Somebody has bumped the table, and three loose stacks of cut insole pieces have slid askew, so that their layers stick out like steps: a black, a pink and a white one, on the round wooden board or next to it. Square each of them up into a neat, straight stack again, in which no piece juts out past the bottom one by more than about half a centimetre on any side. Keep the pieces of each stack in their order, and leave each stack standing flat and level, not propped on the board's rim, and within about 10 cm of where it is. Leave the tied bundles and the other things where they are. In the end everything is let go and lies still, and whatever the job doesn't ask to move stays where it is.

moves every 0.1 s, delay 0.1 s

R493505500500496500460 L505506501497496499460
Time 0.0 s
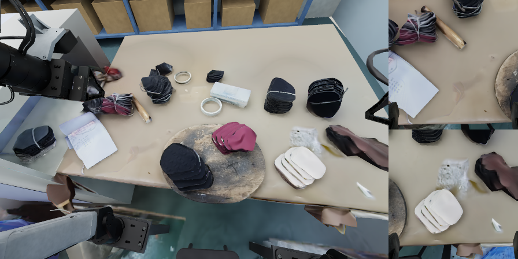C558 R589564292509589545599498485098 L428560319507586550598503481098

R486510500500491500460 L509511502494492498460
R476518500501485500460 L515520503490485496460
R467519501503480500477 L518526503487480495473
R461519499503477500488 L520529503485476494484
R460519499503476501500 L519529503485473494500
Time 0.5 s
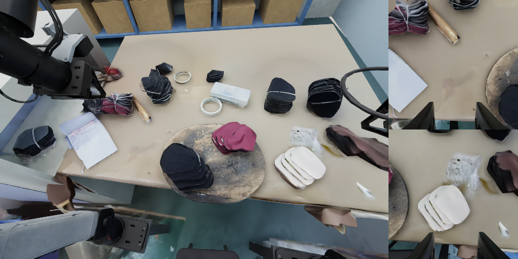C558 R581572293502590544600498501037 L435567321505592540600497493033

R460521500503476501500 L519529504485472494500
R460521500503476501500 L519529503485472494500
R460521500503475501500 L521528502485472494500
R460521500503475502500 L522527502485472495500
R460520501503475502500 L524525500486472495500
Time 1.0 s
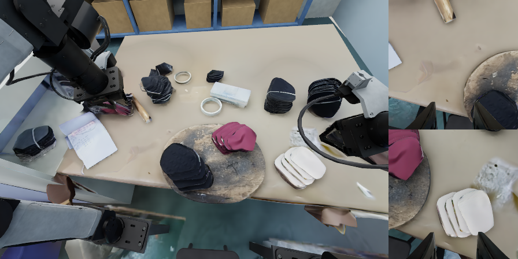C558 R566583294488590543595498531036 L444579323502598520597493524033

R459520501503476502500 L526523500487472494500
R459519503503476502500 L528519497487473493500
R460518505502476502500 L530517494486474493500
R472512504501483502500 L524510495491480494500
R475511506500484502500 L523504493493482494500
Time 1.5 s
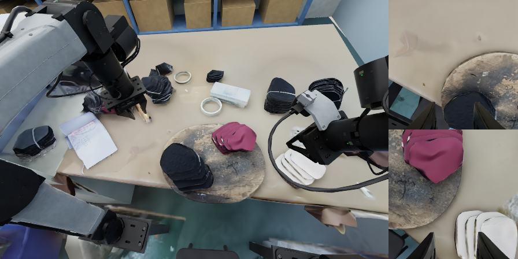C558 R553590296477589540583497555036 L451589322502600503587497550033

R476508509501485502500 L521500490493483494500
R475507511501485502500 L522501489492484494500
R479504509501488502500 L519501492493487495500
R482499509502489502500 L517500493494488495500
R483495510503490503500 L514499493494489495500
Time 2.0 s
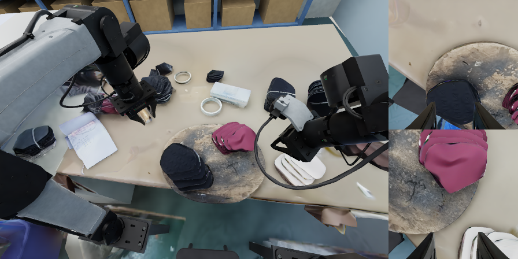C558 R546596298471590532573499568036 L458591318507600495575498566033

R484493512504490503500 L513499493495490496500
R485490513505491503500 L513499494495491496500
R485489513505491503500 L513500493495492496500
R485489513505491503500 L512500493494493497500
R486490512505491503500 L511501493494493497500
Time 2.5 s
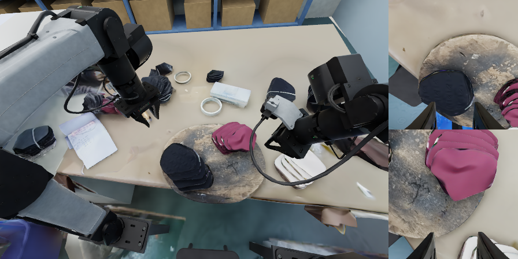C558 R543598301468590529567500575036 L460591316511599491569499573033

R488489510505493503500 L510501495495495497500
R490489508505495503500 L508500497497496497500
R491488508505496503500 L506499497498498498500
R491488507504497503500 L506500498
R492489507504497503500 L505500498
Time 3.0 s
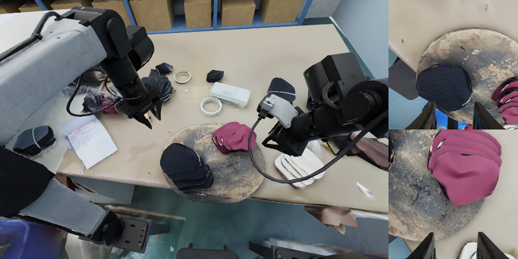C558 R542598302467590529564499577036 L462591316512599489566500575033

R492489507504497503500 L505500498
R494492505503498503500 L504500498
R496495503502499502500 L503500499
R498498501
hold
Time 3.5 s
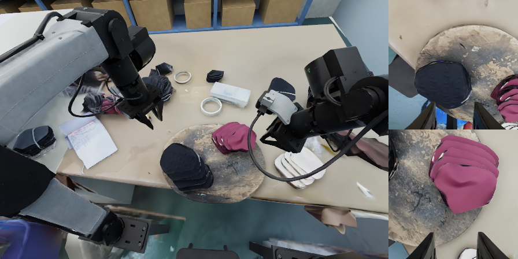C558 R540595303464588531562498578036 L463592315513598488565501576033

hold
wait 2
R502511499498500497500 L500511501500501499500
R503522498496500495500 L501523502500503498500
R506536495494501493500 L500537500498504498500
R510547491492501491500 L499543497497505499500
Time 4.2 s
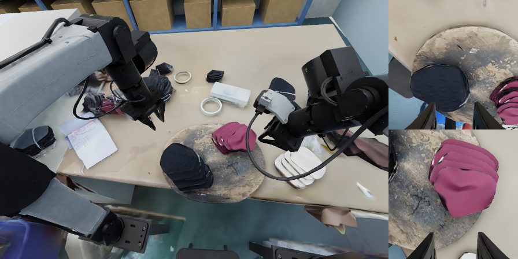C558 R539597305464588531561497579036 L464597316515598488566499575033

R513554487490501489500 L498544497497506499500
R513555488490501489500 L497545496497506498500
R513554488491501489500 L497546496497506498500
R512553487491501489500 L497546496497506498500
R512551486490501487500 L496545496496506498500
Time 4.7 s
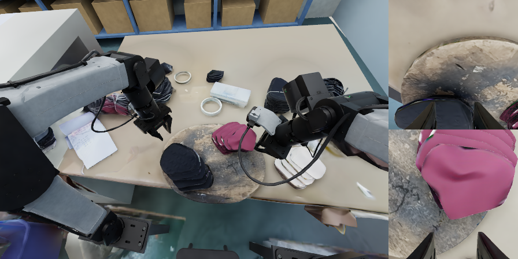C558 R540613304471592525561498579036 L465613316516598486570499571033

R511550486489502486500 L494543497496507498500
R511541489491502487500 L494535497496506498500
R512533492492503487500 L494527497497506498500
R508522495495503490500 L501511494500504498500
R504515498496503493500 L507500491502503498500
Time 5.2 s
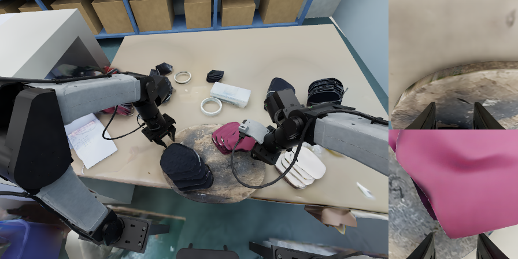C558 R541627303482597516559498581036 L465628316517597481575499566033

R498509504498503495500 L512497486502501498500
R494505509499503496500 L515495483502501498500
R491503512500503497500 L516494482502499498500
R491503513500503497500 L516494483503498498500
R492504511499503497500 L515495483502498499500
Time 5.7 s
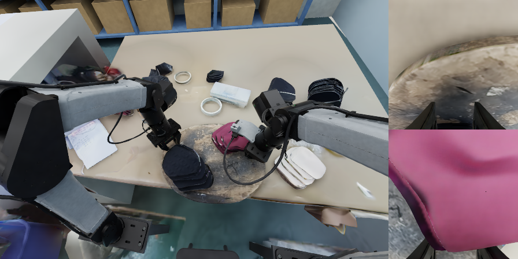C558 R536628307483597515559498581036 L471628311518597481577498564033

R493505509498503497500 L515495482
R493504508498503497500 L514496483502498499500
R493504508498503497500 L514496484502497498500
R495504506498503496500 L511495486501497498500
R497505504498503496500 L509495488501497498500
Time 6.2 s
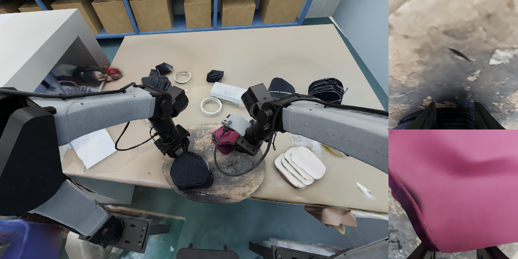C558 R530628312482597516558498581036 L478628304517597482577498564033

R500505501498503496500 L506496491
R503505500498503496500 L504496493
R513502493498503496500 L498496502
R522500487499503496500 L492496511501499499500
R523484489499509496500 L489481514504500500500
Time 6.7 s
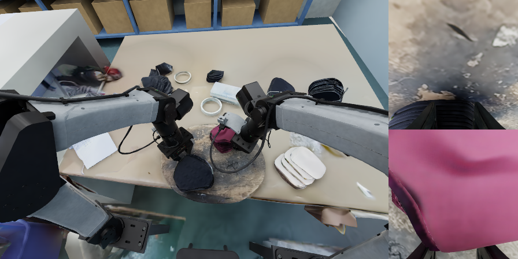C558 R528628313482597516559497581036 L480628303518597482576499565033

R522468492500514496500 L489467517508500501500
R517454495500520496500 L492459513508500502500
R512447499501524496500 L494454509508500502500
R518447500500527496532 L496452506507499503540
R526451500498528496532 L497452503507499504540
